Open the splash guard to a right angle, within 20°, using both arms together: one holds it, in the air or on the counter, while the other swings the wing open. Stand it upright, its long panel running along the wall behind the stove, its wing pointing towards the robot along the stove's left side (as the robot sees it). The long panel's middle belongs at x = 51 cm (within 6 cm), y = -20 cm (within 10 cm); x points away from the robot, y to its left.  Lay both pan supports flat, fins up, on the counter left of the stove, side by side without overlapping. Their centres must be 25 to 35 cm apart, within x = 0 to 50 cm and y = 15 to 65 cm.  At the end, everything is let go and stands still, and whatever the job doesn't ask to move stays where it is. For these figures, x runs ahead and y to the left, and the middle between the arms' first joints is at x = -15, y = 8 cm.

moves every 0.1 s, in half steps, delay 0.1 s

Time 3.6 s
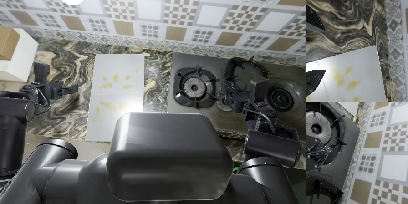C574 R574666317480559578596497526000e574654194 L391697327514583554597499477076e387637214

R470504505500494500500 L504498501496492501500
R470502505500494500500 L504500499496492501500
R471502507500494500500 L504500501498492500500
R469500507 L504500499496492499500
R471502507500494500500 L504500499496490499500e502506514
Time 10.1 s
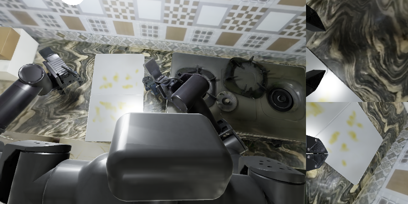C574 R487696334459576550577500564000e563657246 L391700323474597499572520566076e374617248

R476518504498500498500e493492521 L498496502496494503500
R481522505495500497500e500490524 L504500499496492501500
R487524510497500494500 L506502499496492499500e500490516
R481522509497498496500 L506502499496492499500e499484518
R479522505495498497500 L496494503496494503500
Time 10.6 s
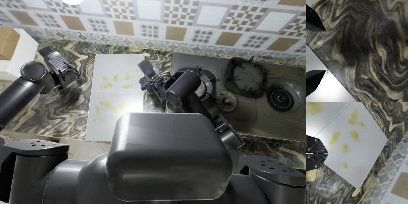C574 R482702335461579547577500564000e560655250 L391701322474596493567523571076e374616251

R479520507 L498494502496492503500
R479520505497500496500e498488527 L504500501496492501500
R480522503e503484530 L506502499496494499500
R491524509497500496500 L502498502496494501500
R493528505 L500498500496492501500
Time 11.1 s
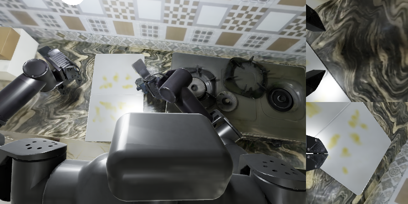C574 R477707337462581545577500564000e558653255 L391701322473596488561526574076e375614255

R486528504497500496500 L500496502496492501500
R486528502e499488522 L498498502496492503500
R484524502498500498500e504486526 L498496502496492503500
R497528509 L500496502496492501500
R493528507497500496500 L499496504496492501500
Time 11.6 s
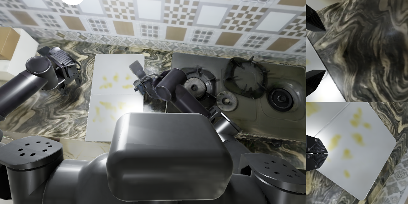C574 R474714338464582544577500563000e557651259 L391701322474595482555530578076e375611258

R488528500 L500496502496494503500
R490526502 L505500503498494502500
R494530501e504490516 L507502503498492500500
R496530499e507488517 L509506503496492501500
R507532505 L509506503496492503500
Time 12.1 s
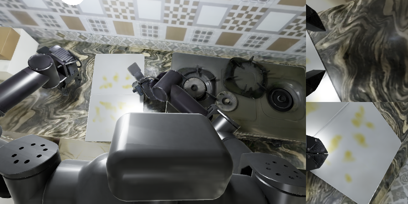C574 R472720338464583543577501564000e556650261 L391702321474594478548533581076e376610262

R504532501499500496500 L511506504498492502500
R500532500 L510506502498492500500
R494528501 L510506500496492501500
R496528501 L508506501496494501500
R498518498e502490514 L515512504498492502500
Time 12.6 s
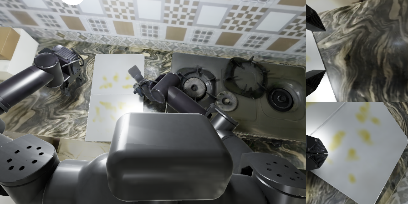C574 R472728338465584543577500564000e556649262 L392704322474593473541535584076e379610266

R498506498e507488517 L519520503500488502500
R507500507 L523526503498488502500
R507500503 L522526501498488502500
R502502500 L524528498498488502500
L516520500498494502500e513500520
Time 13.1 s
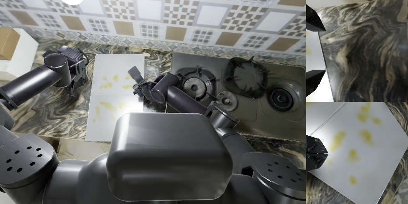C574 R472729338465584542577500564000e556648264 L396709323475592471529536589076e382613270

Re506490513 L516520500498496502500e514496522
Re508490515 L515516508501494504500
R507500507 L521522507502492502500
L523526503500492502500
L522528499500492502500
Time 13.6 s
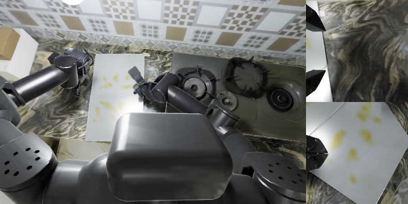C574 R472729338465584543577499564000e557647265 L399715323474592469521536591076e386615274

L524528500501492504500
L522526501501492504500e523508521
Re506490513 L520520499e517500520
Re508488515 L515512504500498502500
R505500503 L513514506500496502500
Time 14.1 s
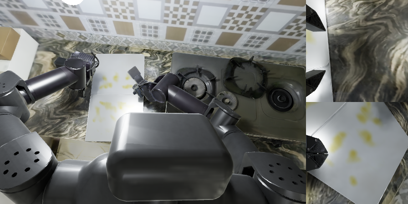C574 R472729338465584542577500564000e558646266 L402720323473591469514536592076e390618277

L517518504500496500500
L516518500500496500500
L514516498500496502500
L514514500500496500500
L514512500500496500500
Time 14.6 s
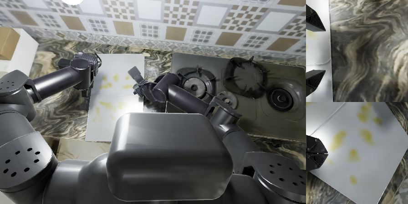C574 R472729338465584542577500564000e558645267 L404724324473591468509535593076e394620279

Re504490514 L512510500
Re504488514 L514510502
R505500503 L512510500500498500500
L512510500
L512510500500498500500
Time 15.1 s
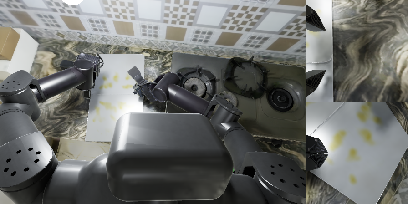C574 R472729338465584542577499564000e559644268 L406726324473591468506535594076e396622280

L512508500
L512508500500498500500
L512510500
Re504490512 L512510500500498500500
Re504490512 L512510500
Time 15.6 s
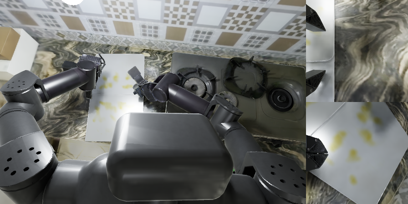C574 R471729337465584542577501564000e559644269 L407728324473591468503534594076e398623281

R505502505 L512510500500496500500
L510506500
R497500496 L510504500
R495500497 L508502501
L506502499
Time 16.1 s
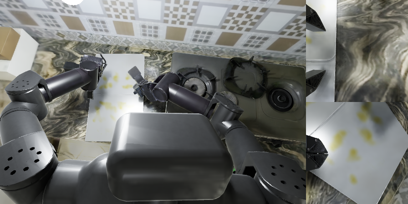C574 R472729338465584542577500564000e560643270 L408729325473591467501534594076e399624281

L506500499
L506500499
L504500499
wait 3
L502504500
L502508500
L500510500
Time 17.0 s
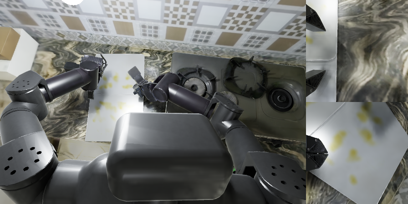C574 R472729338465584542577500564000e560643270 L409730324473591467502534594076e400625281

L498510500
L498510500
L500510502
L500510502
L500510500
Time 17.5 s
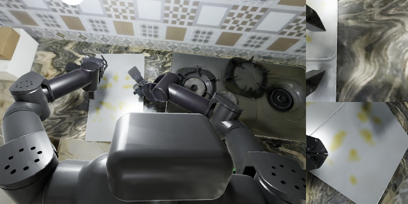C574 R472729338465584542577500564000e560643270 L408732324473591467502534594076e401626282

L500510500
L500510500
L500510500
L498510500
L498510500
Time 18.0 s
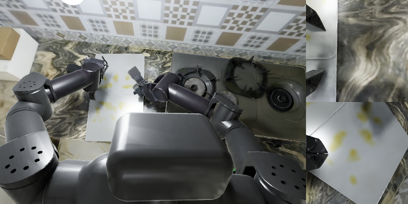C574 R472729338465584542577500564000e560643270 L408734324473591467502534594076e403627282

L500510502
L500510500
L500510500
L498510500
L500500500
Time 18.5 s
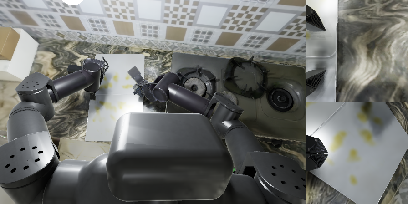C574 R472729338465584542577500564000e560643270 L408736325474591467501534594076e404628282

L500500500
L500500498
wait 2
L496504499
L496504499
L498502498
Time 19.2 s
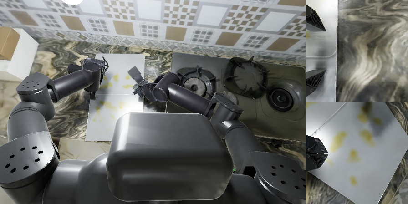C574 R472729338465584542577500564000e560643270 L409736325474591467502534594076e404628282

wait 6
R500502500
R500506500
R500510500
R500512498
R500512498
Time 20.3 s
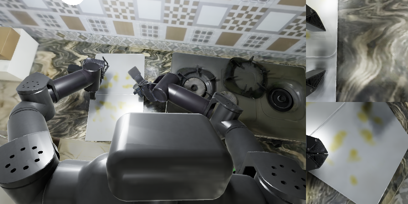C574 R472730339465584543577499564000e559643270 L409736325474591467502534594076e404628282

R499512496
R500512498
R499512496e499494506
R500512498e499494506
R505510503
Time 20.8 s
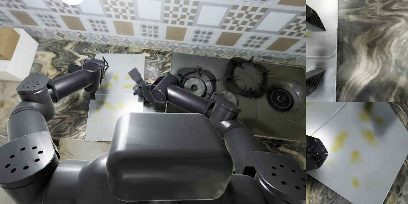C574 R471733338465584542577500564000e558643270 L409736325474591467502534594076e404628282

R504510501
R500510498
R500510498
R499512496
R499512496
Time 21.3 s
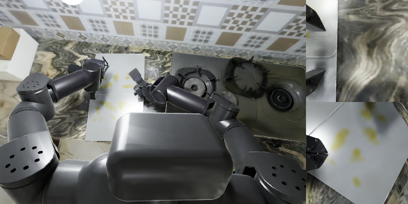C574 R472735339465584543577499564000e558643270 L409736325474591467502534594076e404628282

R499512496
R499512496
R500500500 L500500500
R500500500500500500500
hold
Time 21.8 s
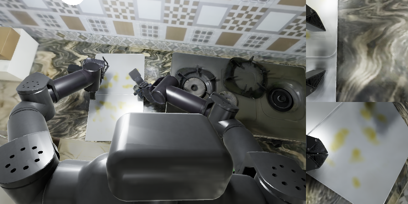C574 R471735339465583543577500564000e557643270 L409736325474591467502534594076e404628282

hold
R500504486
R498504474 L498500500500504500500
R499504466
R499504468 L498500500500504500500
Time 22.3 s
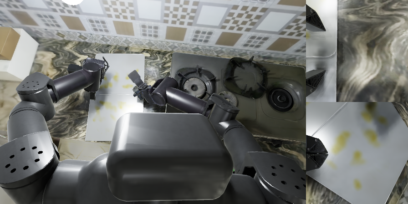C574 R471735336465583543577499564000e558644269 L409736325473591468503534594076e404628282

R499506468 L498500500500506500500
R500506472 L498500500
R500506472 L498500500
R501506467 L496500501500504500500
R499506464 L496500501500506500500
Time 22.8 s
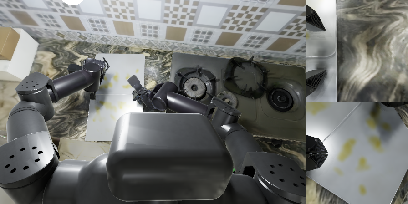C574 R470735330465583544577499563000e560646266 L409736325472591468505534594076e403627282

R498506460 L496500501500506500500
R498508458 L498500502500506500500
R499510464
R500510464 L498500502500504500500
R500510460 L498500502500506500500
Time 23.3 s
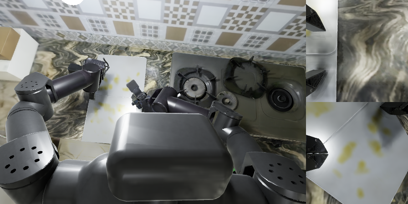C574 R469735324465582544578499563000e562648263 L408736325472591469509535593076e403627282

R499510456 L496500503502506500500
R500510458 L496500501502506500500
R502510459
R503512465 L498500500498504500500
R506504487 L498494500
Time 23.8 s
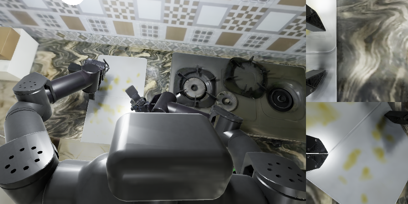C574 R468735317464582544577499563000e564649261 L408736325471591470512534593076e402627282

R509498507 L498488502500504502500
R511492519500498498500 L498484502
R510488529 L497482505500504500500
R509484531500498500500 L496482503
R509484531 L497482505500504500500
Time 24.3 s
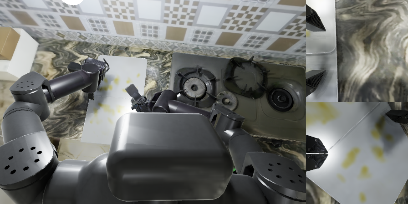C574 R469733319464583542576500565000e564648262 L408733325470591471514535593076e400625281

R507484529502498502500 L497484505500504500500
R507492529 L497488505
R509498531500498500500 L498494502
R509498535500496500500
R505494536
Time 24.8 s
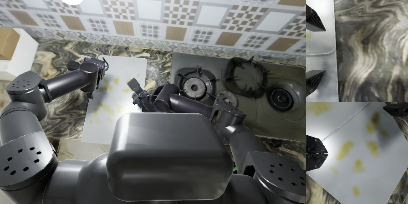C574 R470731326462583541574500567000e564645266 L408731326469591471516535593076e399624281

R507496533502496500500
R503498530
R505498530502496502500 Le499490506
R502498524 Le499490506
R506498523 L497496505
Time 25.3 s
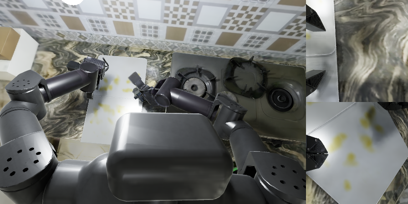C574 R471730333461582541572500569000e564643269 L407731325469591471516535592076e399624282

R505498521502498500500
R501498522
R503500518500498500500
R502498516
R502498516500498500500
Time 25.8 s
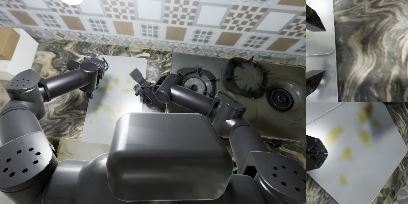C574 R472730338460582541571500570000e563641271 L407731326469591471516535592076e399623282

R502498514502496500500
R500498514
R502500512
R502498510
R502498510
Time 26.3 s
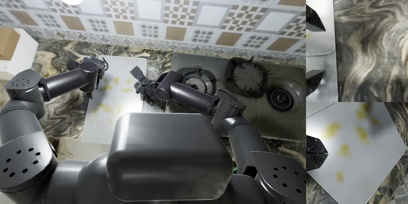C574 R473730341460582541570499571000e562640273 L407731326469591471516535592076e399623282

R500498510500498502500
R500498510
R502500510
R502500510
R500498510500498500500
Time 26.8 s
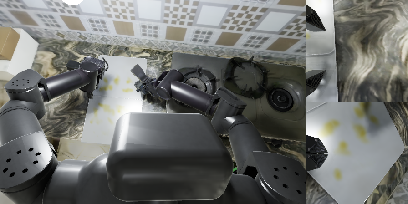C574 R473730343459581541570500572000e561639274 L407731326469591471516535592076e399623282

R500498512e498488510
R502498512
R503500508
hold
hold
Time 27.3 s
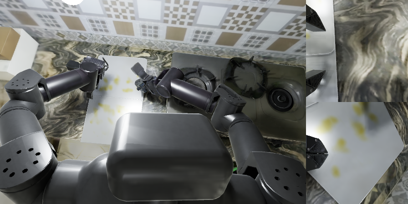C574 R474730345459582540569500572000e561638275 L407731326469591471516535592076e399623282

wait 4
R498504500
R498508500
R500512500
R502514498
R501516496
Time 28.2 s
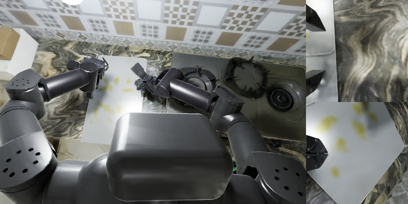C574 R473732345458581541569500572000e560638275 L407731326469591471516535592076e399623282

R499516496
R499516496
R500514498
R500514498
R500514498
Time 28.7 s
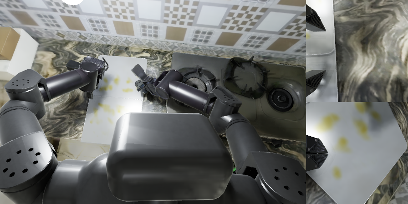C574 R473735345458581541569500572000e558639274 L407731326469591471516535592076e399623282

R499514496
R501516496
R500500500
R500500500500500500500
hold
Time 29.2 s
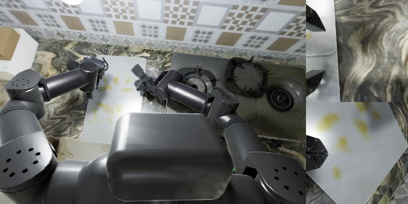C574 R472735346458581541569500572000e557639274 L407731326469591471516535592076e399623282

hold
R505508495
R507512493
R509514493
R511518490
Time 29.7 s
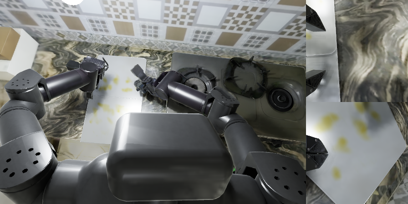C574 R472735346457580542569500572000e557639274 L407731326469591471516535592076e399623282

R512522486
R516524483
R516524483
R516522483
R516522483
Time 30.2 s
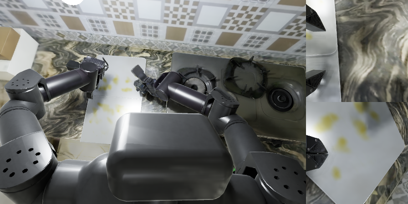C574 R471735346456579543569500572000e557640273 L407731326469591471516534593076e399623282

R516522483
R516522483
R516522483
R516522483
R516522483
R516522483 L502502498
R516522483 L503502493
R516522483 L502504490500498500500
R516524483 L502504488
R516522483 L502504488500496500500
R516522483 L502504490
R518522483 L502504490
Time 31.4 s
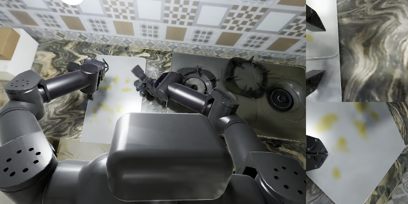C574 R471735346456579543569500572000e557640273 L408732323470591471514534593076e398623281

R518522483 L503504491500496500500
R516524483495500497500 L503504491
R516524485495500497500 L505504491
R516524485495500495500 L506502489500498500500
R518522483497500494500 L502502490
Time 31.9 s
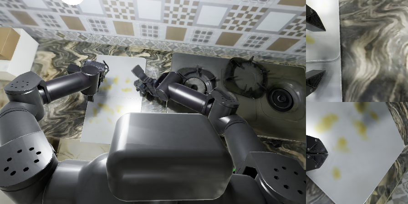C574 R471735346455579542569500572000e557640273 L408732321470591471512534593076e398624280

R518522483497500494500 L503504491500496500500
R518524483495500495500 L503504491
R518524485495500495500 L505504491500496498500
R518524485495500495500 L504504489
R518522485495500497500 L501502494
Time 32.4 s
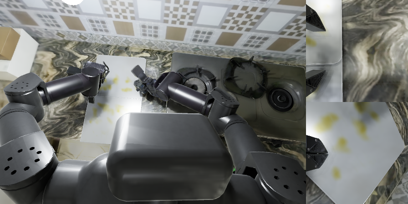C574 R471735346456579543569500572000e557640273 L409733319471591470509534594076e398624280

R518522485495500497500 L501504496
R518522485495502495500 L500508500
R518522485495502495500 L500510500
R516522483497500494500 L504510499
R516524483 L506510499
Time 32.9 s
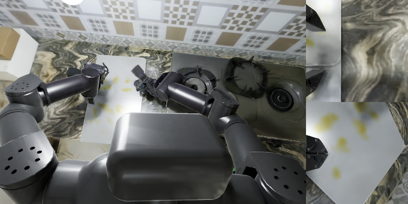C574 R471735346456579543569500572000e557640273 L408734319471591470509534594076e398625279

R518524485495500495500 L506512499
R518522485495500497500 L504512499
R518522485495500497500 L504512499
R518522485495500495500 L504510499
R516522485495500495500 L500500500
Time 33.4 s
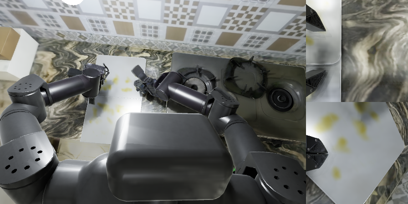C574 R471735346456579542569500573000e557640273 L408736319471591470508534594076e399626280

R516522485495502495500 L500500500
R516522485
R516522485
R516522485 L501502496
R516522485 L501502492
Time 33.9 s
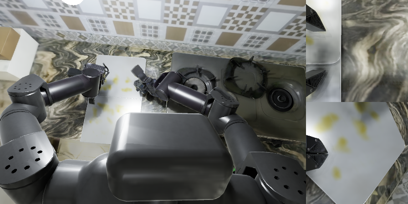C574 R471735346456579542569500572000e557640273 L408736319471591470509534594076e398626279

R516522485 L500502488
R518522485 L498502486
R518522485 L498504486
R516522485 L498504488
R516522485 L498504486
